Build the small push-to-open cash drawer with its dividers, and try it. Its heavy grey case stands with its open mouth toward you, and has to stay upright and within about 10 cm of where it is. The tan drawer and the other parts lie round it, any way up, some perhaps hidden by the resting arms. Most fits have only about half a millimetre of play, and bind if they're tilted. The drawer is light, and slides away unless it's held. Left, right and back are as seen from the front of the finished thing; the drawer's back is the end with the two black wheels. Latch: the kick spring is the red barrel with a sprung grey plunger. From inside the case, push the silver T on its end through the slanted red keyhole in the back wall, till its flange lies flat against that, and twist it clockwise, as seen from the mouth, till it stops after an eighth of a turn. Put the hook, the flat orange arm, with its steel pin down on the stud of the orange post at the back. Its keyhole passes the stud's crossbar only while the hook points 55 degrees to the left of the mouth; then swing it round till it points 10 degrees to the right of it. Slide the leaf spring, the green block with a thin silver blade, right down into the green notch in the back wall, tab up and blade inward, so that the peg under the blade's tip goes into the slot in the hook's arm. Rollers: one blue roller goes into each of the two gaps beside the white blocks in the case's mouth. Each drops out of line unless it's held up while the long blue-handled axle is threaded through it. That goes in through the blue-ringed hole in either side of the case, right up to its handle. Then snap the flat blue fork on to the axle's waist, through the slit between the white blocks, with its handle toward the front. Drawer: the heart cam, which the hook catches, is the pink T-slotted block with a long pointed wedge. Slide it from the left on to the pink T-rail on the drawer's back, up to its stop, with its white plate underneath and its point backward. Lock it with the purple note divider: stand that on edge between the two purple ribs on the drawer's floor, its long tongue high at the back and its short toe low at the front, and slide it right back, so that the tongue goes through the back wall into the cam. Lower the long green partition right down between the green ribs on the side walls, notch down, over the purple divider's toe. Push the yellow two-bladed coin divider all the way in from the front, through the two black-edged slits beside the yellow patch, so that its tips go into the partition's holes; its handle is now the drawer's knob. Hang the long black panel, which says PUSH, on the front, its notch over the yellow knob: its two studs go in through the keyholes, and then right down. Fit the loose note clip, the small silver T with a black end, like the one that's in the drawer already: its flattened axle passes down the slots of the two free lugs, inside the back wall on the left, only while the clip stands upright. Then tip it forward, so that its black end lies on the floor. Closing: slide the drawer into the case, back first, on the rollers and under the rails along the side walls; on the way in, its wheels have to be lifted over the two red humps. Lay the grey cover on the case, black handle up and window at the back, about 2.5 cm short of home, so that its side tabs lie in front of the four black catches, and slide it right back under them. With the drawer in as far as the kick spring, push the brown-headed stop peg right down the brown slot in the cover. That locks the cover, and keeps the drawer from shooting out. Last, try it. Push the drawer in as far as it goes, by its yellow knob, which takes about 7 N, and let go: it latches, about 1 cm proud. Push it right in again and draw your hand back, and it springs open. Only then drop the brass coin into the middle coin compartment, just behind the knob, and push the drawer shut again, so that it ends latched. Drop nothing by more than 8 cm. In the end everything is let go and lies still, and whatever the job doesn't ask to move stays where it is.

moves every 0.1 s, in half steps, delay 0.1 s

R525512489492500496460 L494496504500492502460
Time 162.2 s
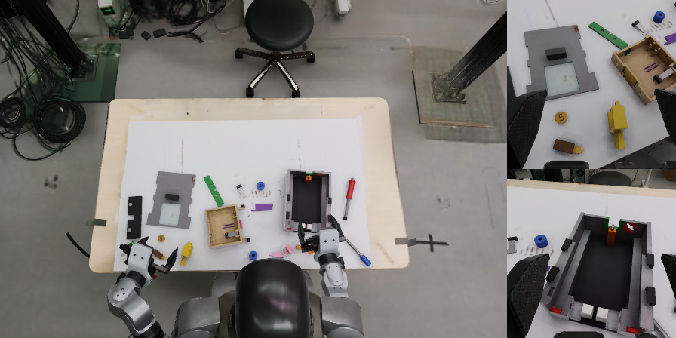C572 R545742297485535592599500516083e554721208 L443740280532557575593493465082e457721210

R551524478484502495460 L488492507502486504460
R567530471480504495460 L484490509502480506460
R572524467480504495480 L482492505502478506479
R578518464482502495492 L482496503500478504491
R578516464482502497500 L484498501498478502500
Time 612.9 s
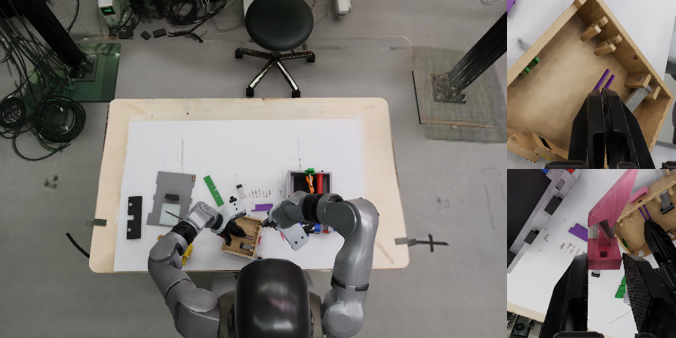C572 R518744295490599508425498434024e548662283 L499776289568570478532445423000e451714266

R482526507502454502490 L507484520506498496500
R482532505502454502490 L509484520506500496500
R482536505502454502490 L509484520506500496500
R484548501502454504490 L509484520506500496500
R486558499504454502490 L511482520506500496500
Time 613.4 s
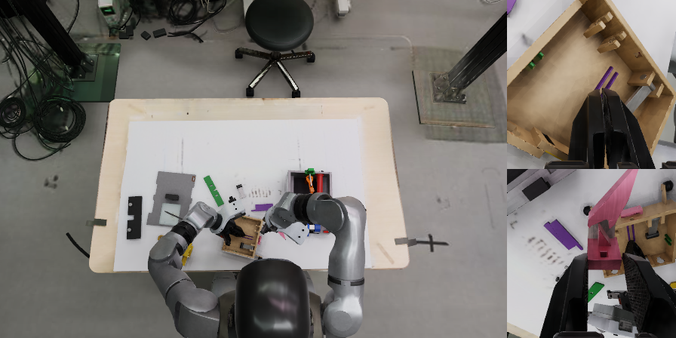C572 R515752294488599502452496412024e544668285 L498776289567571478532445423000e451715266

R488540505504470504490 L511482520506500496500
R488536507504478504490 L511482520506500496500
R490536504504484502490 L511482520506500496500
R490540500504484502490 L511482520506500496500
R490532504504488502490e500534504 L511482520506500496500
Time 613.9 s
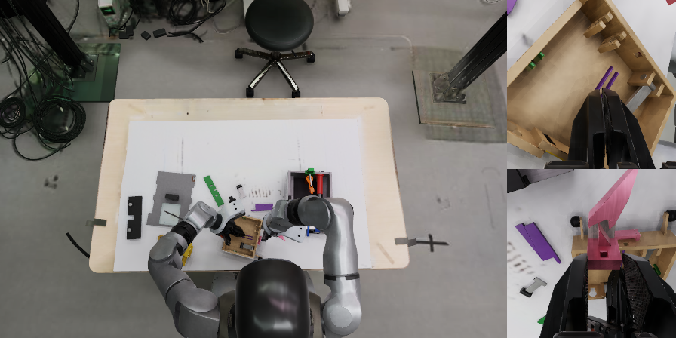C572 R514763291487599499473495404024e541676287 L498776289567571478532445423000e451714266

R492522508504492502490e504528502 L511482520506500496500
R490516508504496502490 L511486516506498496500
R493512512 L506490510
R492512508 L504494506
R492512508 L502496502
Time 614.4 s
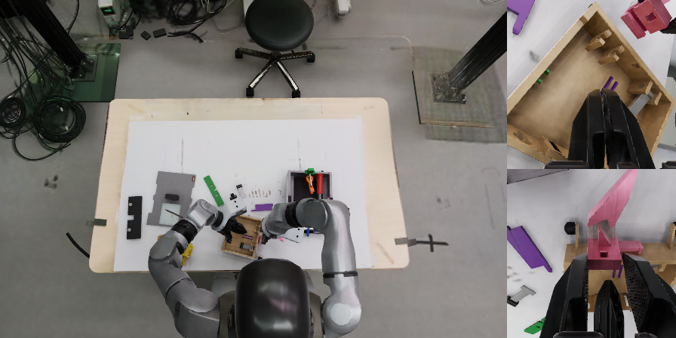C572 R513768291487599499478496403024e540682287 L499775291568570480531447421000e451714267

R494512508
R496512506
R496512508
R494508506
R494502508
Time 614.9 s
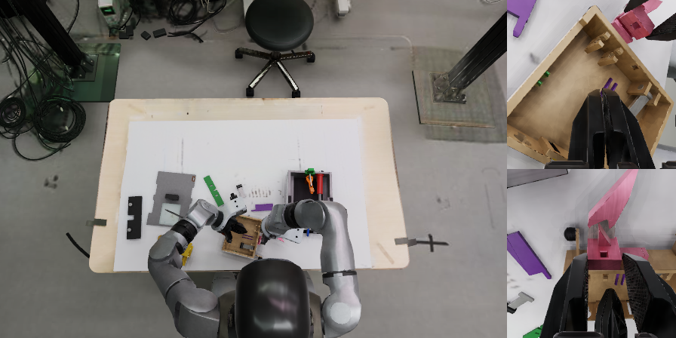C572 R513771291487599499478496403024e540684287 L500774291569570480531447421000e451714267

R494500506
R496500506
R496500506
R496500506
R496498506
R494498506
R496498506
R496498506
R496498504
R496498506
R496498506
R496498506 L498510502500502500500
R496498506 L496520504
R496498506 L494520504502504502500
R496500504 L492518502
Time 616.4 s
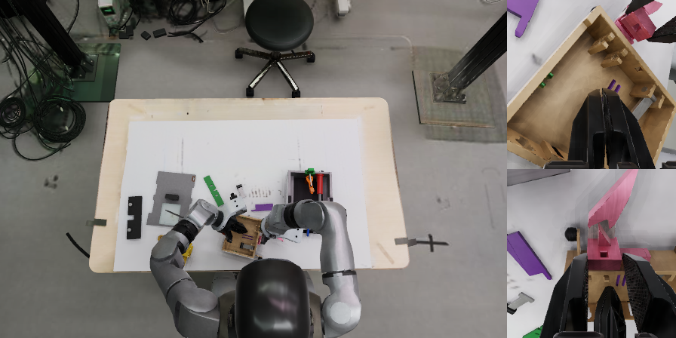C572 R513771291487599499478496403024e540685287 L500776292569569480531446422000e452715267

R496500504 L494516498
R496500502 L496514498
L494512494
L492512492
L492514490
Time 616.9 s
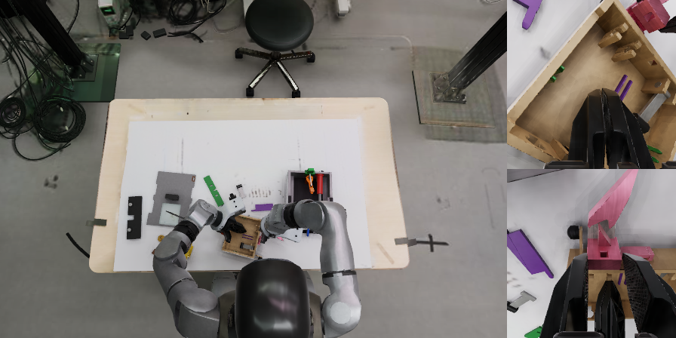C572 R513771292486599500477497403024e540685287 L499778292569569481531447421000e454716267

L490516490
L490516490
L489516488
L489516488498500506500
L490516490496500506500
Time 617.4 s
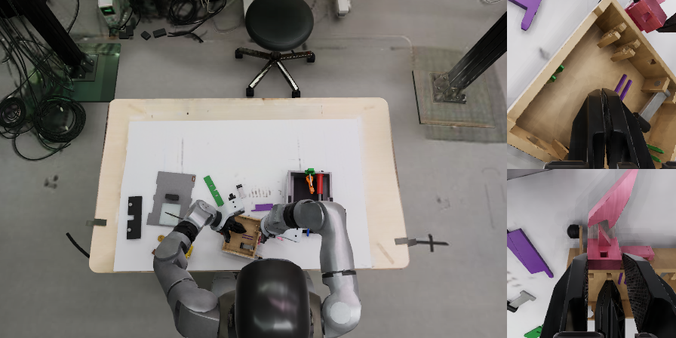C572 R513771292486599500478497403024e539685287 L499778292571568481529447420000e454716267

L490516490496500506500
L491516488496500506500
L492516490498500508500
L490516490498500508500
L489516488496500508500
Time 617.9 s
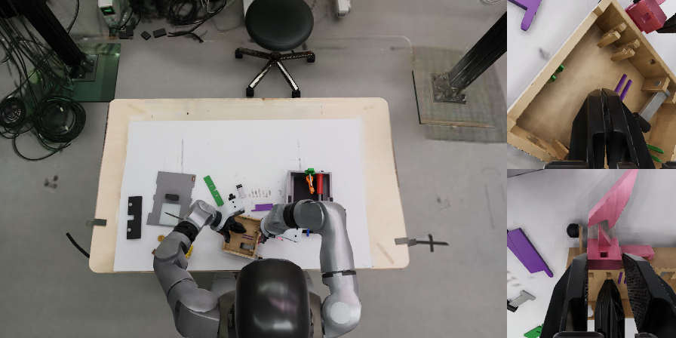C572 R512771292486599500478497403024e539685287 L499778292571568481529447420000e454716267

L489516488496500506500
L489516488496500506500
L490516490496500506500
L490516490496500508500
L489516488496500508500
R498502500 L490516490498500508500
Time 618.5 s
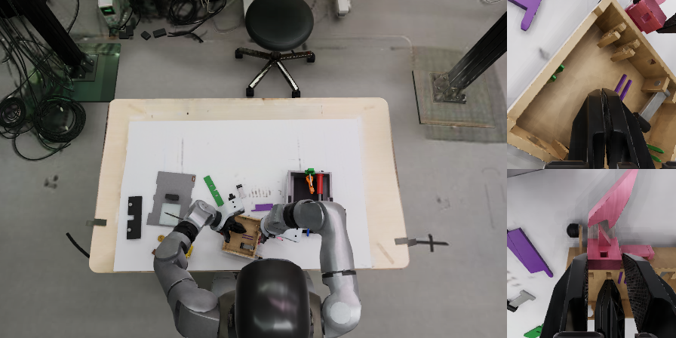C572 R512771292486599500478497403024e539685287 L499778292571567481528447420000e454716267

R496506500 L490516490498502508500
R494508500 L490516490498502506500
R494510500 L489516488496500508500
R494510500 L489516488496500508500
R494510500 L489516488496500508500
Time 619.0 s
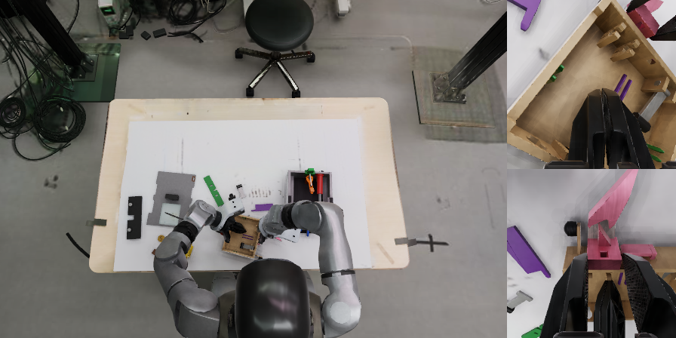C572 R511773292486599500478497403024e538686286 L499778292571568481528447420000e454716267

R496506502 L490516490498500506500
L490516490498500506500
L489516488496500508500
L489516488496500508500
L489516488496500508500
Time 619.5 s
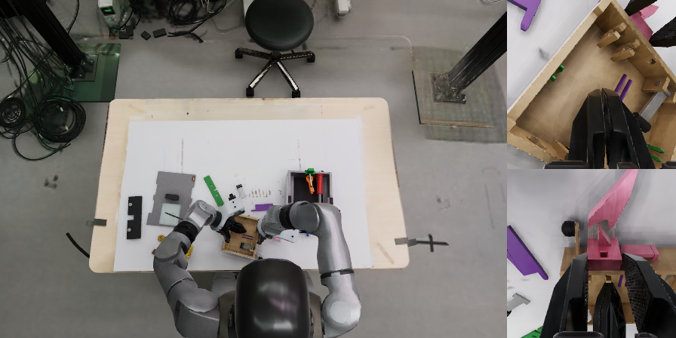C572 R511774292486599500478497403024e537688286 L499778292571568481528447420000e454716267

L490516490496500506500
L490516490496500506500
L490516490496500506500
L492516490498500508500
L492514490498500508500
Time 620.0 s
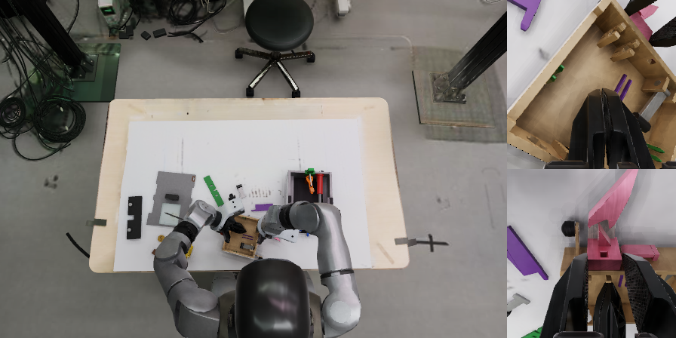C572 R511774292487599500478497403024e537688286 L499778292571567481528447420000e454716267

L490516490496500508500
L490516490496500506500
L490516490496500506500
L491516488498500506500
L489516488498500508500
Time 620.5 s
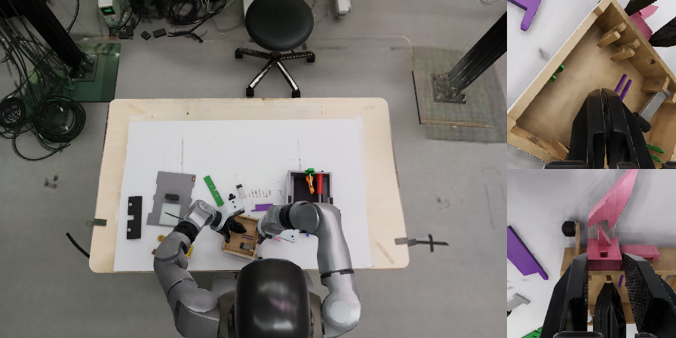C572 R511774292487599500478497403024e537688286 L499778292571567481528447420000e454716267

L490516490496500508500
L490516490496500508500
L490516490496500506500
L492516490498500506500
L489516488496500508500
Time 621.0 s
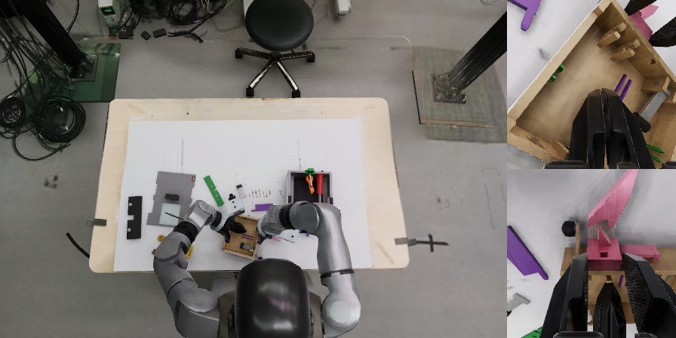C572 R511774292486599500478497403024e537688286 L499778292571568481528447420000e454716267

L490516490496500508500
R500498498 L489516488496500508500
L492516490496500506500
L490516490498500506500
L490516490496500508500
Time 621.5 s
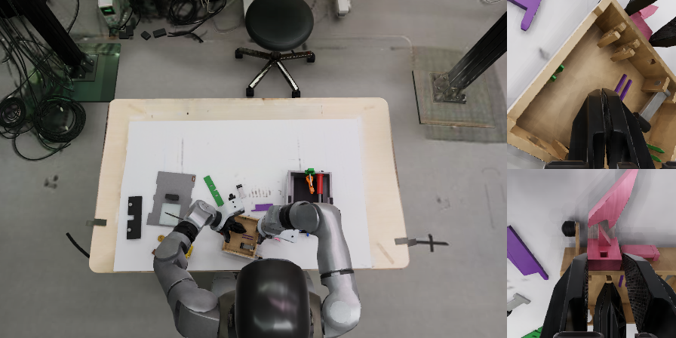C572 R511774292486599500478497403024e537688286 L499778292571567481528447420000e454716267

L489516488498500508500
L489516488496500508500
L492514490498500506500
L490516490496500506500
L492516490496500506500
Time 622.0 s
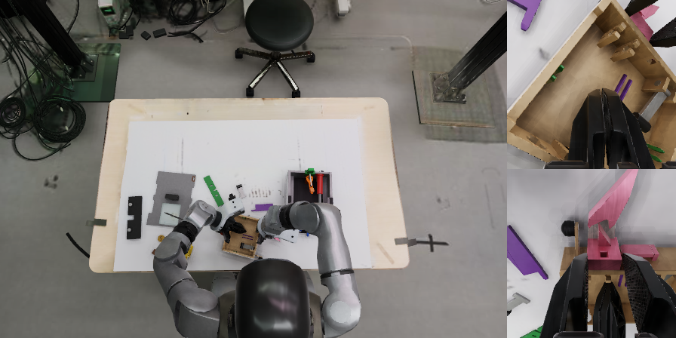C572 R510774292486599500478497403024e537687286 L499778292571568481528448420000e454716267

L489516488496500508500
L490516490496500508500
L492516490496500508500
L492516490496500506500
L492516490498500506500
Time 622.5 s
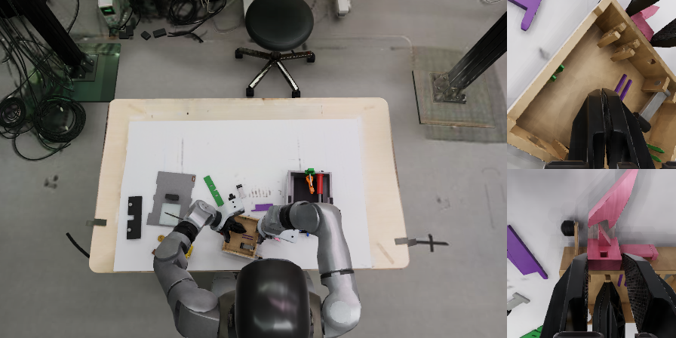C572 R510773292486599500478497403024e537687286 L499778292571568481528447420000e454716267

R500500498 L492514490498500506500
R498500496 L490516490496500508500
R498500494 L489516488496500508500
R498500492 L490516490496500508500
R498500492 L492516490498500508500
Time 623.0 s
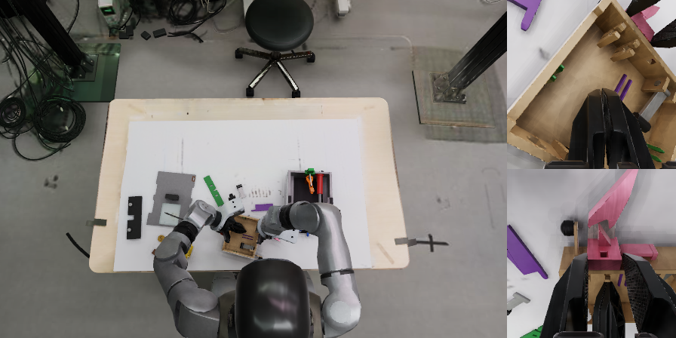C572 R510773291487599501477498403024e537687286 L499778292571568481528447420000e454716267

R498502496 L492516490498500506500
L490516490496500506500
L490516490496500506500
L489516488496500508500
L492516490498500508500
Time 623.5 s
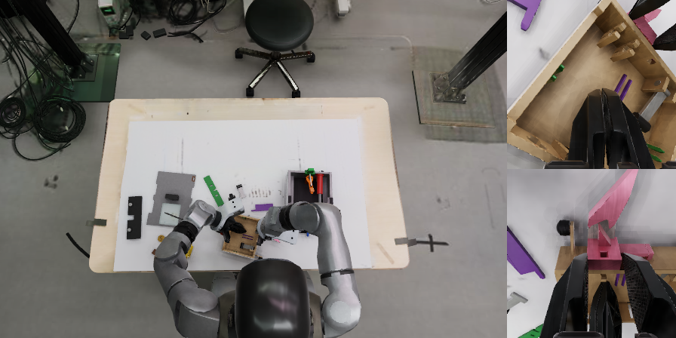C572 R510773291487599501478498403024e537687286 L499778292571567481528447420000e454716267

L492516490498500508500
L492516490496500508500
L489516488496500508500
L490516490496500506500
L492516490498500506500
L490516490496500506500
L492516490498500508500
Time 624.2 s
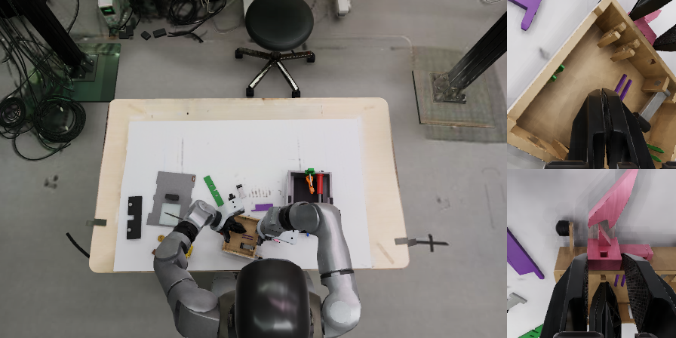C572 R510774291487599500478497403024e537687286 L499778292571567481528447420000e454716267

L489516488496500508500
R498500494 L490516490498500508500
R498500490 L489516488496500508500
R495500484498500502490 L491516488496500506500
R493500480 L489516488496500506500
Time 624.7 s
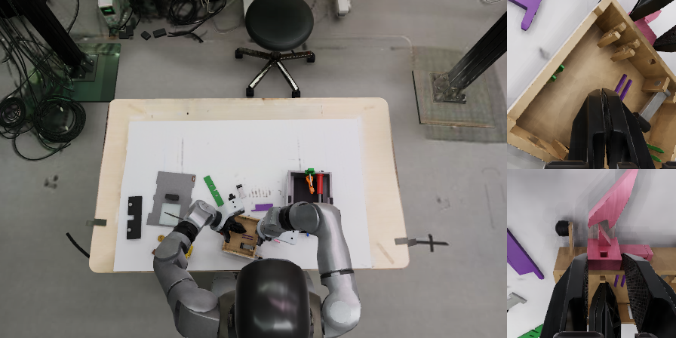C572 R510774291487599501478498403024e537688286 L499778292571568481529447420000e454716267

R495500484 L492516490496500506500
R495500484494500502490 L492516490496500508500
R495500484494500502490 L492516490498500508500
R495500486494500502490 L492516490498502506500
R495500486494500502490 L492516490498502506500
